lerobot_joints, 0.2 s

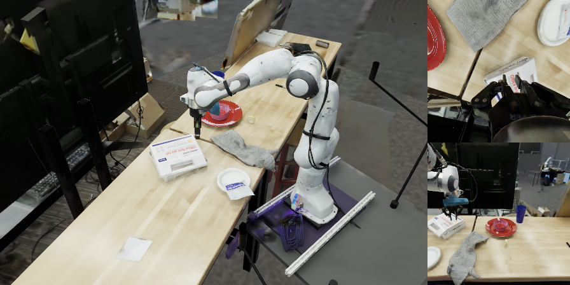R joints 9 4 18 -120 5 123 -28, 485 263 129, -6 8 -100, -78 62 10, 31. Camera -609 1066 1231, 59 -49 -65, -64 -77 0
{"j1.pos": 8.6, "j2.pos": 3.9, "j3.pos": 18.0, "j4.pos": -120.0, "j5.pos": 5.0, "j6.pos": 122.6, "j7.pos": -27.7, "grip.pos": 35}

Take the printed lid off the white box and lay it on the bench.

{"j1.pos": 11.5, "j2.pos": 3.1, "j3.pos": 20.7, "j4.pos": -121.4, "j5.pos": 1.8, "j6.pos": 124.6, "j7.pos": -28.5, "grip.pos": 34}
